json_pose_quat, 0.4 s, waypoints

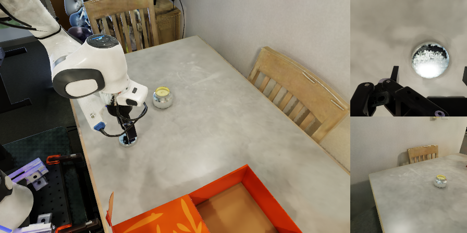R 378 95 55, 0 0 -100, -6 100 0, 87. Camera 310 -411 673, 30 59 -75, 89 -45 0
{"arm": {"position": [0.378, 0.095, 0.055], "rotation": [0.001, -0.032, 0.999, 0.001], "gripper": 0.087}}

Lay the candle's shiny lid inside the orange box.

{"arm": {"position": [0.375, 0.100, 0.012], "rotation": [0.000, -0.032, 0.999, 0.000], "gripper": 0.088}}
